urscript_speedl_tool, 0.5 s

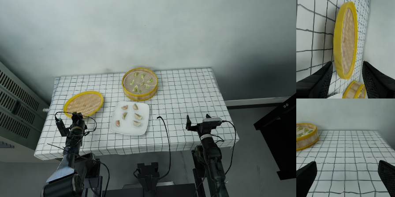R 257 758 376, -5 27 96, 100 -1 6, 99. L -400 791 389, -28 55 79, -12 -83 54, 46. Camera 916, -1 83 55, 100 2 0

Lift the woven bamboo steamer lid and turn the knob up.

speedl(in_tool([0.000, 0.000, 0.000, 0.00, 0.00, 0.00]), a=5) # right
rq_move(0) # right
speedl(in_tool([-0.007, -0.016, 0.007, -0.02, -0.01, -0.10]), a=5) # left
rq_move(137) # left
